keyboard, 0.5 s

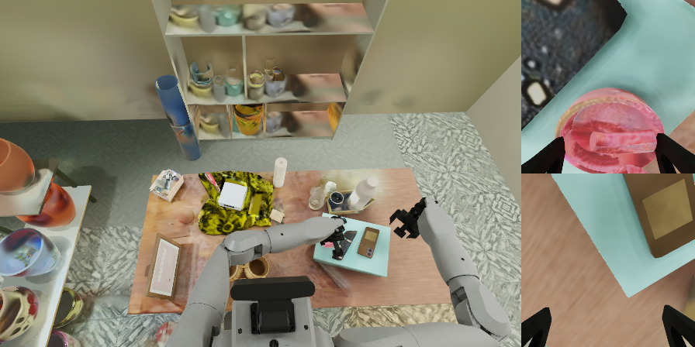R 671 1230 403, -9 98 -15, -66 5 75, 88. L 352 1320 383, 8 100 0, -98 8 -20, 70. Camera 1452, 1 87 50, 100 -1 0

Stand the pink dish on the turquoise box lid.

L> r2 w3 e1 z20
